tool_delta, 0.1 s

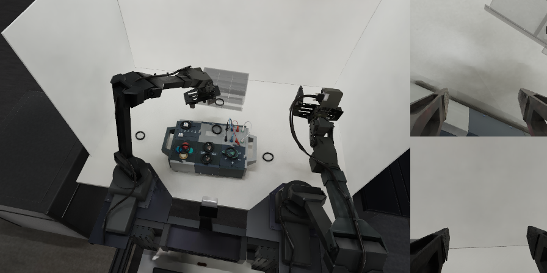R 353 603 584, 12 3 99, 99 6 -12, 67. L -18 836 738, -8 96 28, 96 0 27, 61. Camera 976, 0 83 56, 100 0 0

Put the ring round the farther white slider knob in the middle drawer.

R500500500500500500500 L477469494500502502501
